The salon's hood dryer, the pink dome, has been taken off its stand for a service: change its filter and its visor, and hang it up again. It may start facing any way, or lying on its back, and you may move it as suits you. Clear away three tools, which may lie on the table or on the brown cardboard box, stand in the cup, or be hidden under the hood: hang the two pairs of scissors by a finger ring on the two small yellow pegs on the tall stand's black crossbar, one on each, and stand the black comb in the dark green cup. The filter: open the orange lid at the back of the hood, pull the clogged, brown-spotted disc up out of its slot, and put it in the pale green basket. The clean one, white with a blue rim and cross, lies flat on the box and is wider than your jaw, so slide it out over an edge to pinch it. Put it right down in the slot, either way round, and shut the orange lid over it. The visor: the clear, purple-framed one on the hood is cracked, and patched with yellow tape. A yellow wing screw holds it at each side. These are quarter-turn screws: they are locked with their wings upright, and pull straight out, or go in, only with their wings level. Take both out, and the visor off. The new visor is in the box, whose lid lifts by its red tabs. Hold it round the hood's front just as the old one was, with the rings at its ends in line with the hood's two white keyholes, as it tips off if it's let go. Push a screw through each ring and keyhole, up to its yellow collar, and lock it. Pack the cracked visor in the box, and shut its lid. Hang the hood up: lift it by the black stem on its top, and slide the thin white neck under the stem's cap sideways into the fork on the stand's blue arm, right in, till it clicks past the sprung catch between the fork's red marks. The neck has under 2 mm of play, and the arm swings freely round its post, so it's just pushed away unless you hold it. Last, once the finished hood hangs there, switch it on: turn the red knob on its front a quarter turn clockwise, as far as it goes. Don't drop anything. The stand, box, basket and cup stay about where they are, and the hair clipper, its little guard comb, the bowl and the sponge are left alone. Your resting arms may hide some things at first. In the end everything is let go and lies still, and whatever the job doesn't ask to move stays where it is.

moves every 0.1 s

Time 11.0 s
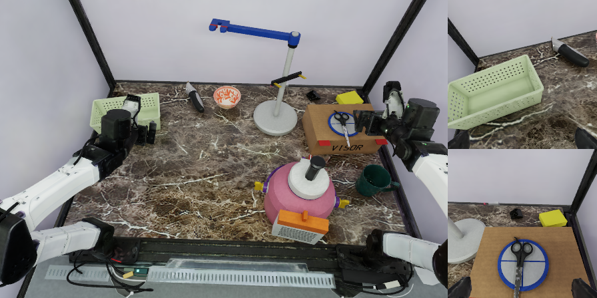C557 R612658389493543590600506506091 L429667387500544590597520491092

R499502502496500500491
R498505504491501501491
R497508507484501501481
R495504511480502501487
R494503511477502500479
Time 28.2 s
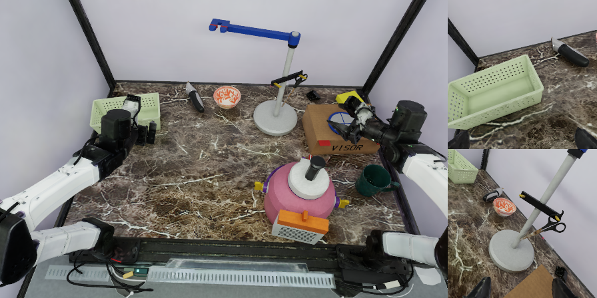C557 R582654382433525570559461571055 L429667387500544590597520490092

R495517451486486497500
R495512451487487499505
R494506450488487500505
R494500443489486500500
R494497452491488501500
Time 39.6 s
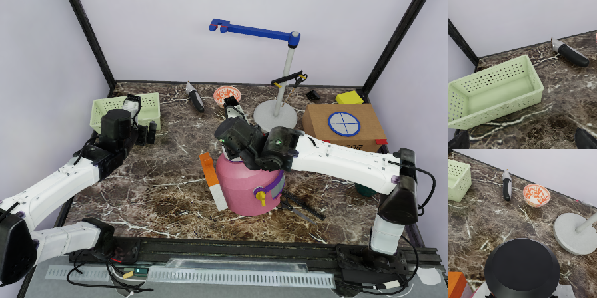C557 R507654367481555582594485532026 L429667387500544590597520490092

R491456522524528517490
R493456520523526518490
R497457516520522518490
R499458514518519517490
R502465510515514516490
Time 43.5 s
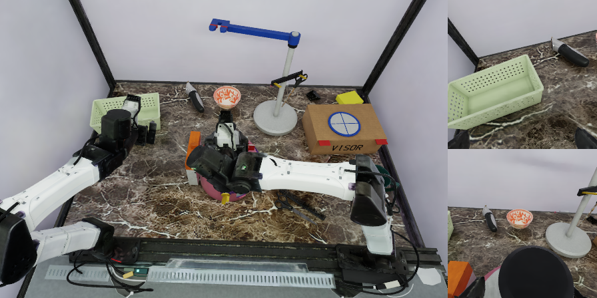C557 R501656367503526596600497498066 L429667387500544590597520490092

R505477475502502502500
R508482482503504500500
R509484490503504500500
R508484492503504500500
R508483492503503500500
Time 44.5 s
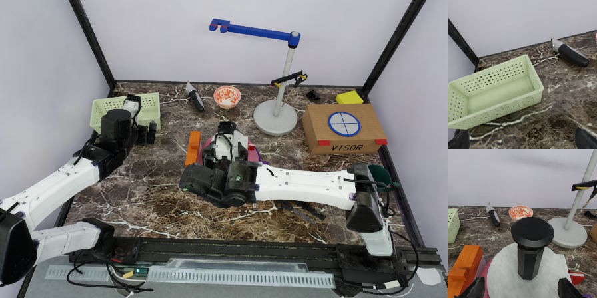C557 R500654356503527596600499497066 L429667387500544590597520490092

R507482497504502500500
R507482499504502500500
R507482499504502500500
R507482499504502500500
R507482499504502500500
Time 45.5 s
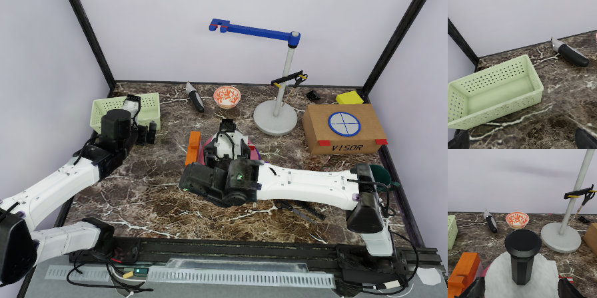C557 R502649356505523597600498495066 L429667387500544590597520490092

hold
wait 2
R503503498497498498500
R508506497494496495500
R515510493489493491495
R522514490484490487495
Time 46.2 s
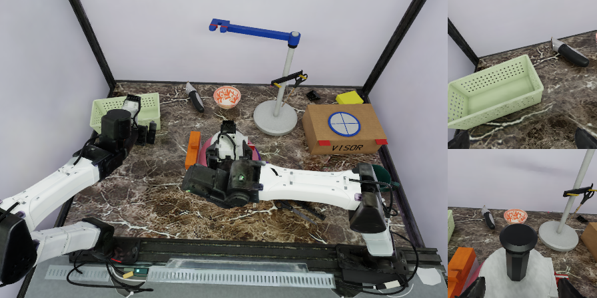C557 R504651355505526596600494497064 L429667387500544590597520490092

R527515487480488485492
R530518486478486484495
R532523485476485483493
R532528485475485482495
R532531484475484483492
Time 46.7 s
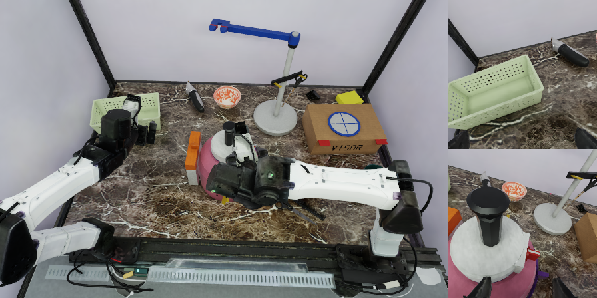C557 R515654349497547588597480514053 L429667387500544590597520490092

R533533485475484483495
R535535485474484483492
R534534484474483484495
R535535483474483485492
R536537481474482485495
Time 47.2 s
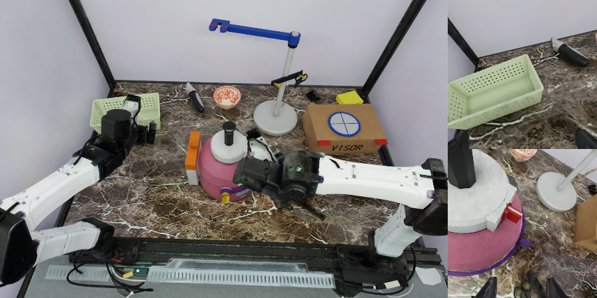C557 R529663345495569572589471534042 L429667387500544590597520490092

R536537480474481487491
R536537479473481488494
R536538478473480489492
R535538477473480490500
R524531480478484493500
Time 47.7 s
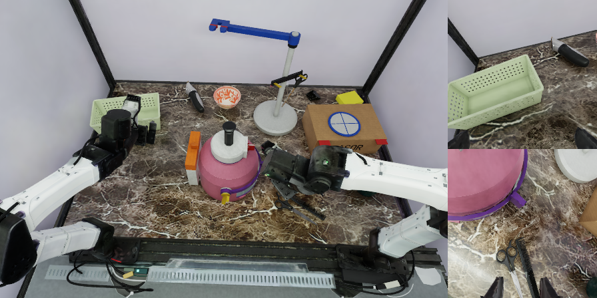C557 R544674340495586551578472555032 L429667387500544590597520490092

R522531479478483495500
R523533478478483496500
R521530481480485497500
R519531481480485500500
R515531482479484502500
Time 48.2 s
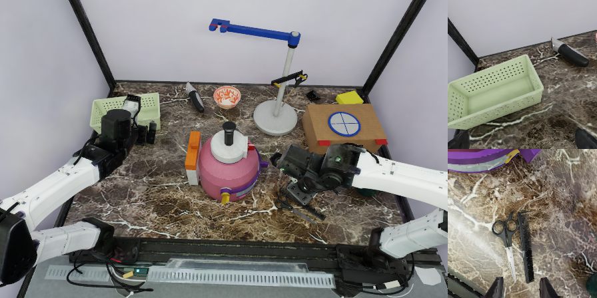C557 R552681336495594534570479568032 L429667387500544590597520490092

R513531483481486502500
R507530485482486505500
R498526487484486507500
R496525489486487508500
R493522492489490507500
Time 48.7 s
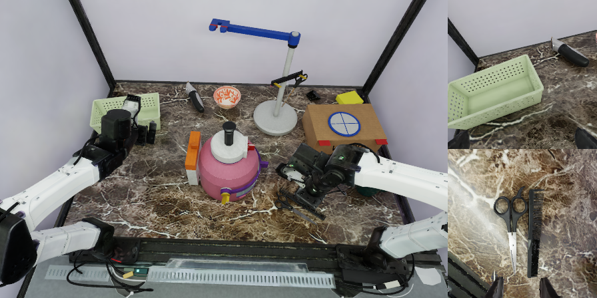C557 R559691332493599516563492578032 L429667387500544590597520490092

R490520493492492507500
R489518494494494506500
R490518495495496505500
R491518496495497504500
R492519496495497504500
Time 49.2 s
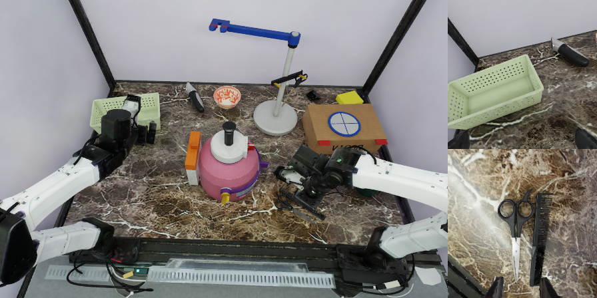C557 R558695332490599513559495580032 L429667387500544590597520490092

R493520496495497504500
R493518496495497503500
R494514496495497503500
R494511496495497503500
R495509495495497503500
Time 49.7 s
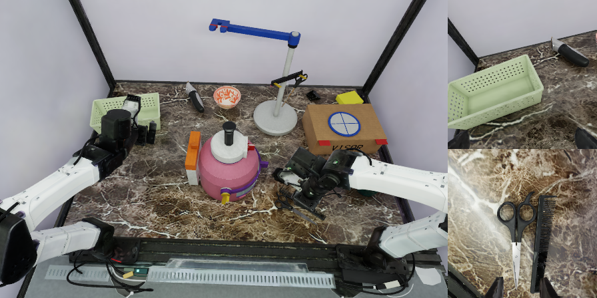C557 R558698332490599513559495581032 L429667387500544590597520490092

R495509495495498503500
R495509494495498503500
R496509495496498503500
R497506496497498502500
R498503498
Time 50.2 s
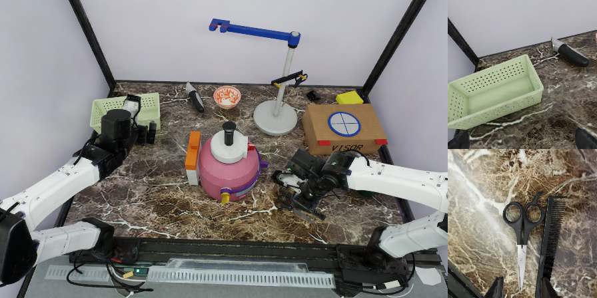C557 R557700331487599509558500582032 L429667387500544590597520490092

hold
hold
hold
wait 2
R500510501500502499500
R499519503
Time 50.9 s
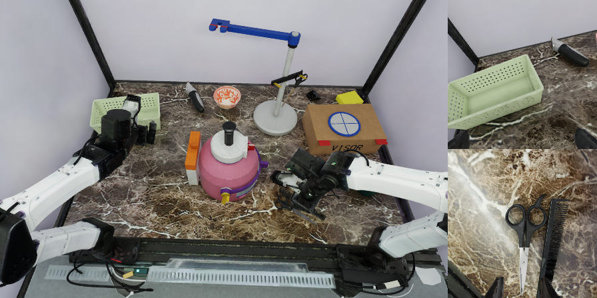C557 R556701331486599508557501582032 L429667387500544590597520490092

R498528504500503499500
R496530506501504500500
R493524508502504502500
R492517509503504503500
R492512509503504503500
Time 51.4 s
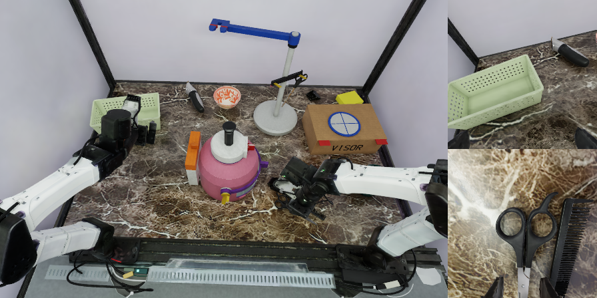C557 R556712331489599507558501582032 L429667387500544590597520490092

R493511508503504503500
R495512506502503502500
R496512505501503501500
R496508505501503501500
R497503505501503501500
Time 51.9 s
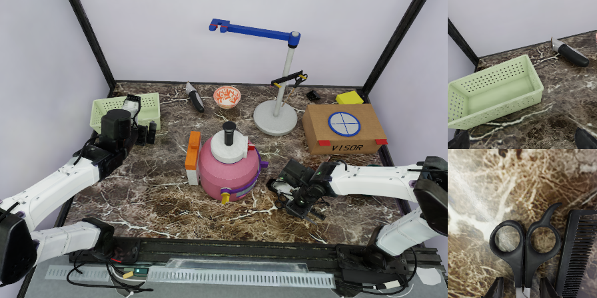C557 R555716332488599508558501581032 L429667387500544590597520490092

R497502504502503501500
R497502504502503501500
R498502504502503501469
R497502503501502501469
R499502502501502500483
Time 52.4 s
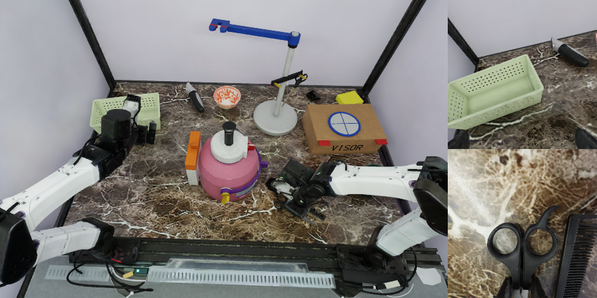C557 R554716332486599508559502581016 L429667387500544590597520490092

R500502502501502499485
R500502502501502499485
R500502502501501499485
R500493502
R500484502
R501473502
R500462502
R499454503
R500452502
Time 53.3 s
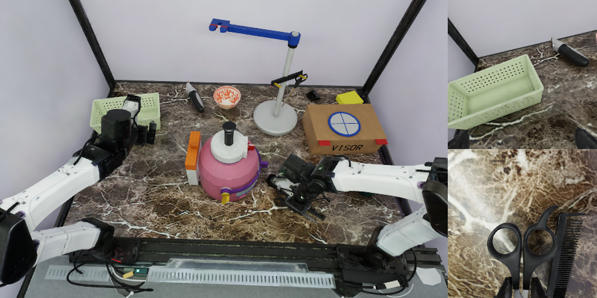C557 R553709333486599508559502581016 L429667387500544590597520490092

R502463500
R505476498
R506485498
R504487499
R502486500
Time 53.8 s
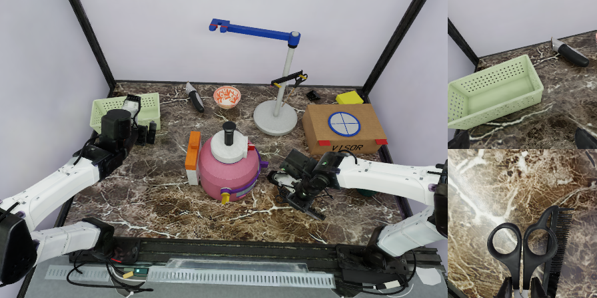C557 R554705333487599507559502580016 L429667387500544590597520490092

R500486501
R499487502
R499490502
R500495501
hold
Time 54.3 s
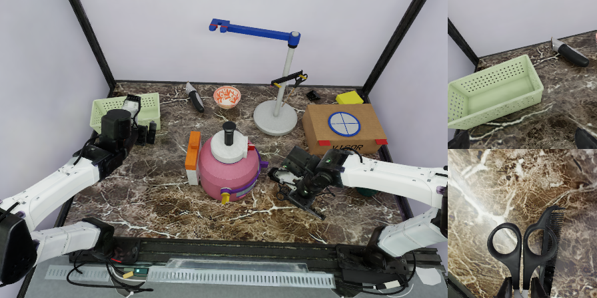C557 R554701333487599509560501580016 L429667387500544590597520490092

hold
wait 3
R498497507503502503490
R497493513506504506490
R495487523510507510490
R492482532514510514490
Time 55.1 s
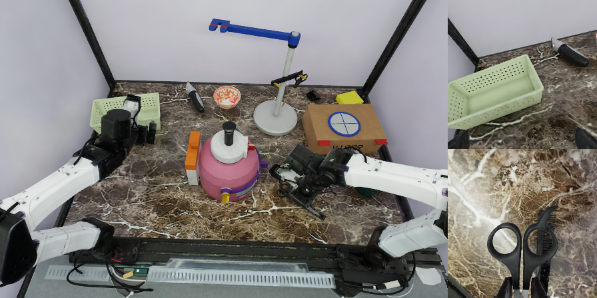C557 R554698336483597514563500578016 L429667387500544590597520490092

R491480538517512516490
R491481540518512517490
R492481541519512517490
R492480543519513517490
R490478546520513518490
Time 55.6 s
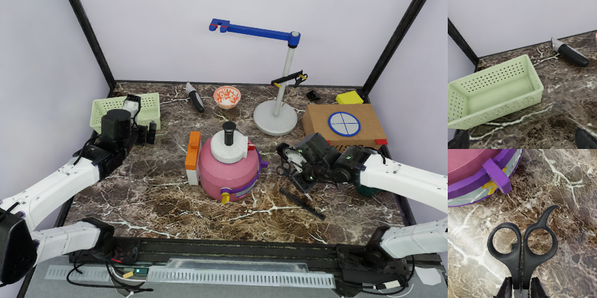C557 R553690350470588537574497567016 L429667387500544590597520490092

R489475547520513519490
R490474548521513520490
R490471549521513520490
R490467550522513521490
R489465551523512521490
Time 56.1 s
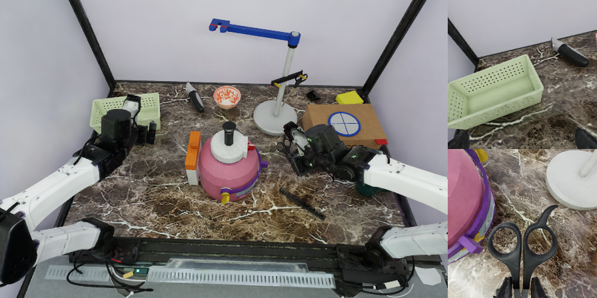C557 R551682364463573557583498556016 L429667387500544590597520490092

R490464551523512522490
R490465552523512521490
R491467552522512521490
R491467553522512522490
R491467552522511522490
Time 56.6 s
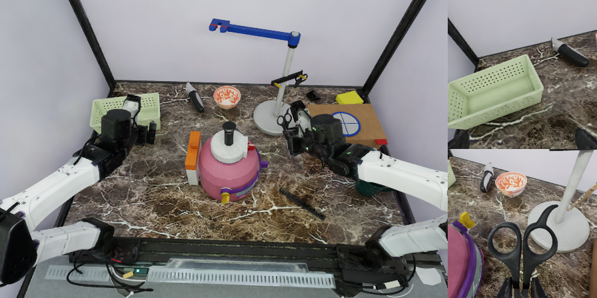C557 R549671382460547579590506543016 L429667387500544590597520490092

R491466552523510523490
R493470540520507518490
R492470537519506518490
R491470533518505517490
R490472533518504517490
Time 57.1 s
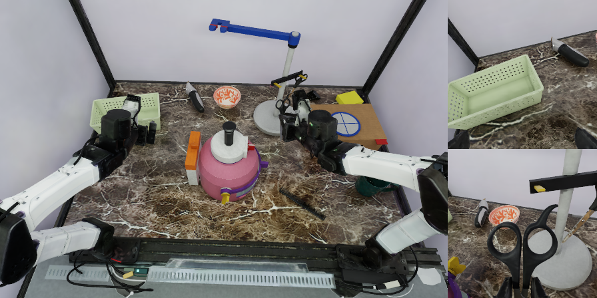C557 R547668394461530587592513537016 L429667387500544590597520490092

R492474528515504514490
R493475523513503511490
R494475520512502509490
R494478518510501508490
R495484516508501506490
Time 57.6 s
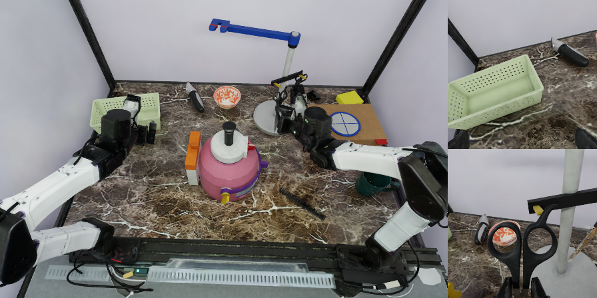C557 R544667402462520590592517535016 L429667387500544590597520490092

R496488515507501505490
R495488514507500505490
R495489514507500505490
R496488512506500505490
R496487509506500504490
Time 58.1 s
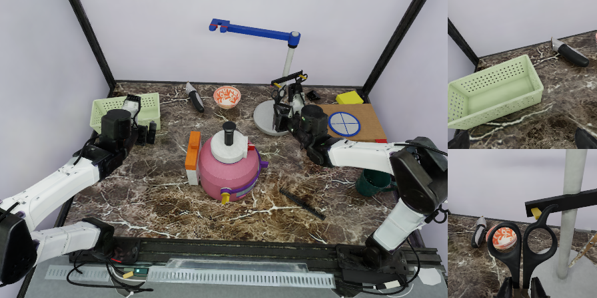C557 R543667405462520591592518534016 L429667387500544590597520490092

R496485507506500504490
R497487506506499504490
R498489505506499504490
R498490505506499504490
R498490505506500504490
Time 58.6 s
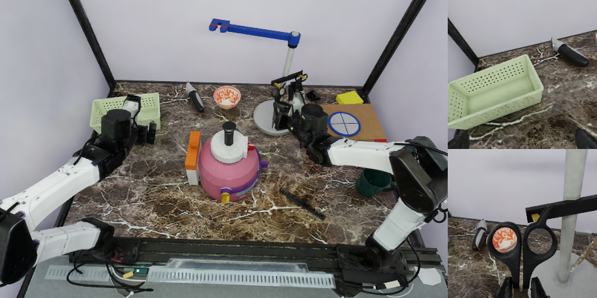C557 R543666406462518591592518534016 L429667387500544590597520490092

R498491504505500503490
R498491502504500503490
R499491501503499502490
R499493501503499501490
R500496500
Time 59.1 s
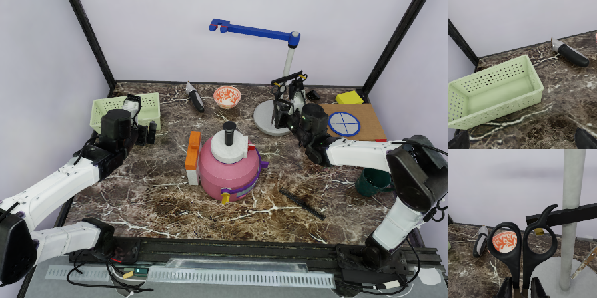C557 R543664407462513592592519535016 L429667387500544590597520490092

hold
hold
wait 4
R499504504
R499507508
R497509512
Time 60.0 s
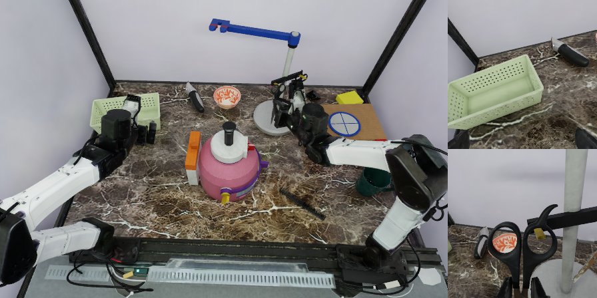C557 R543664408462513591591519536016 L429667387500544590597520490092

R495509514
R494507513
R495502509
R496500508
R497500508
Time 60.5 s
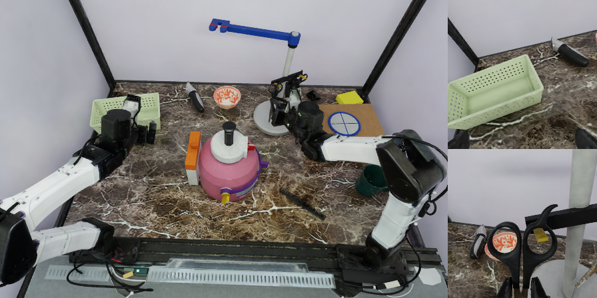C557 R541667412462514591592519536016 L429667387500544590597520490092

R496501509
R496503509
R496503508
R497502506
R499500504
